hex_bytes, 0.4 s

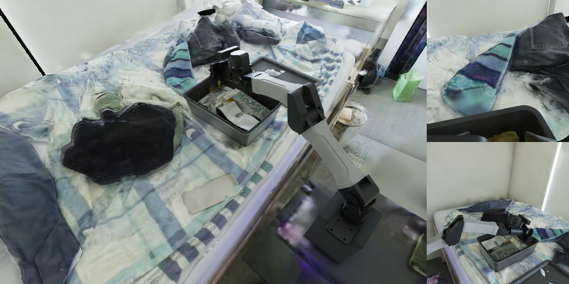R -9 624 908, -60 27 75, 79 7 61, 74. Camera 722, -3 76 65, 100 4 0

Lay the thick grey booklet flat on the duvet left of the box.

77D80681F7F07D97FB017
